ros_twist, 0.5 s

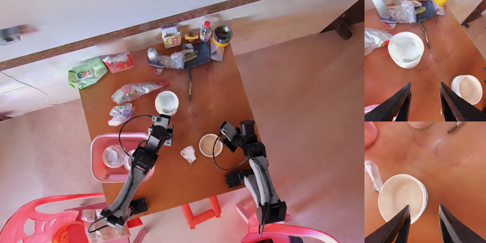R 227 -242 126, 34 48 -81, 61 -77 -19, 43. L 336 -3 239, 45 -43 -78, -48 -85 19, 44. Camera 255 -58 1461, 7 -1 -100, -27 -96 -1

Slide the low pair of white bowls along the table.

right_twist: {linear: {x: 0.002, y: 0.010, z: -0.021}, angular: {x: 0.02, y: -0.01, z: 0.04}}
right_gripper: {position: 0.043}
left_twist: {linear: {x: 0.006, y: -0.031, z: -0.013}, angular: {x: -0.03, y: -0.01, z: -0.05}}
left_gripper: {position: 0.043}
